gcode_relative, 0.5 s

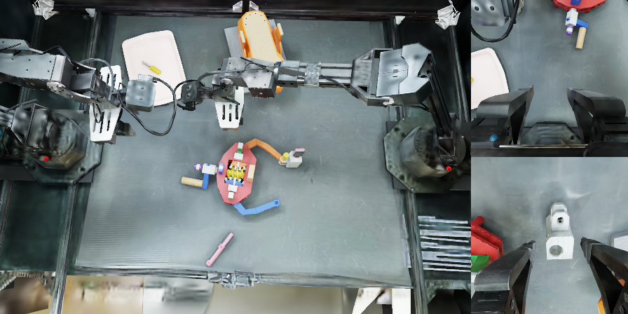R 86 28 51, 0 -1 -100, 100 0 0, 50. L 2 240 199, 0 -32 -95, -100 1 0, 40. Camera -284 22 937, 28 0 -96, 2 -100 1

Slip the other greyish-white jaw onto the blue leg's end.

T1 G91 G1 X0.3 Y-0.2 Z0.4 A0.1 B-0.1 C0.1 S9.1
T2 G91 G1 X0.0 Y0.0 Z0.0 A0.0 B0.0 C0.0 S40.2
